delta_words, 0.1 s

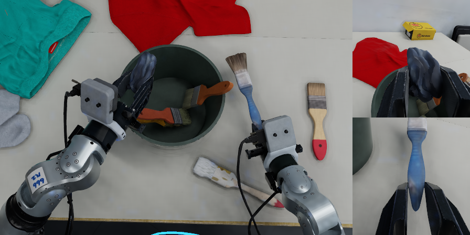R 182 784 229, -23 52 82, 95 -5 30, 17. L -45 621 260, 50 11 86, 85 -23 -47, 30. Camera 842, 2 95 30, 100 -2 0

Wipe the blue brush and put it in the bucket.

R right 5 up 41 away 14 tipaway 2 ccw 4 tipright 1 close 17 L right 11 up 4 near 5 tipaway 0 close 30
